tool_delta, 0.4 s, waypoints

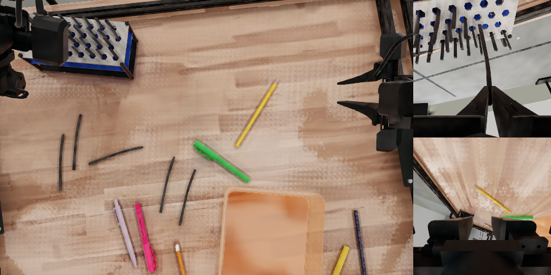R 245 582 147, -77 61 16, 8 34 -94, 30. L -286 486 245, -1 76 65, -97 -16 16, 3. Camera 699, 0 99 12, 100 0 0

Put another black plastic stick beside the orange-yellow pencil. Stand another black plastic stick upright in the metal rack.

R500500500500500500500 L505498505500500500497
